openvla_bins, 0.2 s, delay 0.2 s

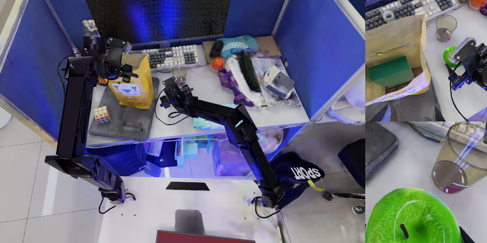R -41 -141 1083, -17 -40 90, 90 -44 -3, 75. L -207 -186 805, 26 -20 94, 93 30 -20, 34. Camera 949, -1 -49 -87

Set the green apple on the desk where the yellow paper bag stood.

127 131 133 128 128 128 99 128 128 128 128 128 128 104
